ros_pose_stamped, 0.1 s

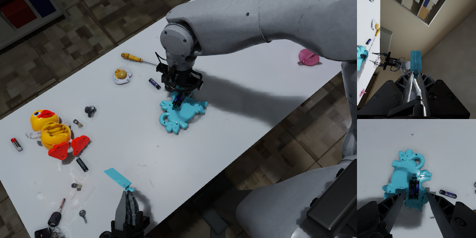R 444 -46 67, -7 16 -99, 93 37 0, 45. L 276 238 238, 71 -61 35, 1 51 86, 13. Camera 211 157 747, 23 -20 -95, -66 -75 0
right_pose: {position: {x: 0.4438, y: -0.0459, z: 0.0674}, orientation: {x: -0.559, y: -0.825, z: -0.046, w: 0.072}}
right_gripper: {position: 0.0450}
left_pose: {position: {x: 0.2757, y: 0.2377, z: 0.2380}, orientation: {x: 0.460, y: 0.337, z: 0.186, w: 0.800}}
left_gripper: {position: 0.0126}

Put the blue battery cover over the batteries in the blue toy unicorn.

right_pose: {position: {x: 0.4437, y: -0.0458, z: 0.0673}, orientation: {x: -0.558, y: -0.826, z: -0.046, w: 0.071}}
right_gripper: {position: 0.0457}
left_pose: {position: {x: 0.2724, y: 0.2439, z: 0.2401}, orientation: {x: 0.446, y: 0.344, z: 0.189, w: 0.804}}
left_gripper: {position: 0.0000}
